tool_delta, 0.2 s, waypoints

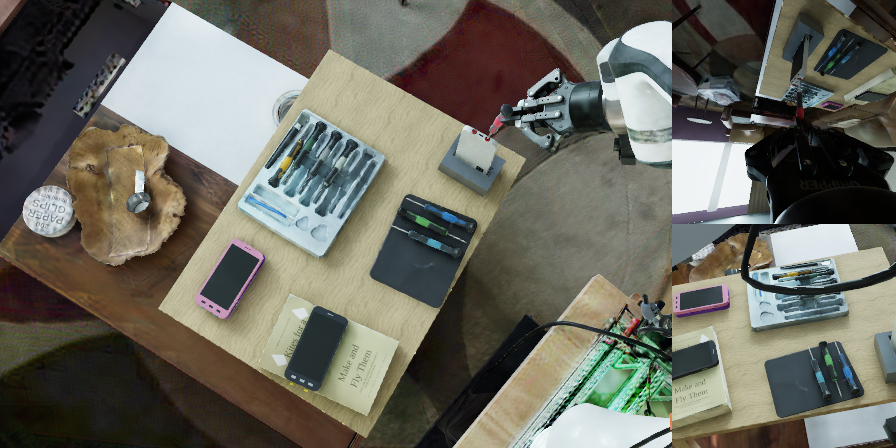R 278 1151 453, -72 67 15, -19 2 -98, 11. Camera 1643, 0 97 24, 100 0 0

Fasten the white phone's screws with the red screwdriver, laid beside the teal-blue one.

R507516498514504516489
